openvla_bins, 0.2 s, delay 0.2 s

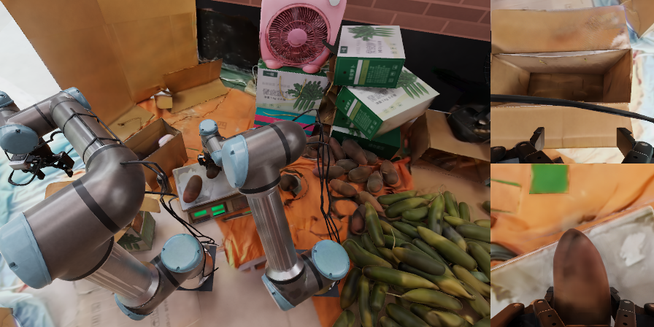R -154 23 1289, -2 55 84, 100 4 -1, 64. L -647 45 895, -1 66 75, -99 9 -9, 88. Camera 1211, 2 -54 -84

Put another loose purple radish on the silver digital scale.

128 128 128 128 128 128 87 128 128 128 128 128 128 255
